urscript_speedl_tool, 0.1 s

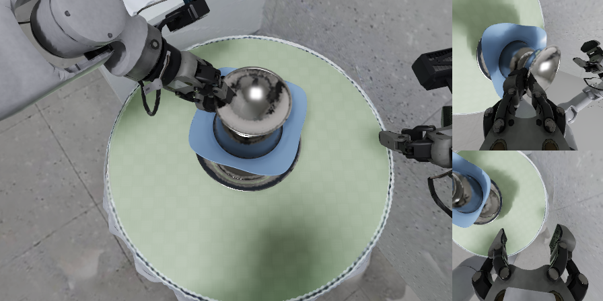R 279 485 211, -14 81 58, 97 0 24, 93. L -1 501 278, 69 72 0, 71 -67 -21, 2. Camera 715, 0 94 34, 100 0 0

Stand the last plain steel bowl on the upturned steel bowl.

speedl(in_tool([0.000, 0.000, 0.000, 0.00, 0.00, 0.00]), a=5) # right
rq_move(58) # right
speedl(in_tool([0.000, 0.000, 0.000, 0.00, 0.00, 0.00]), a=5) # left
rq_move(196) # left
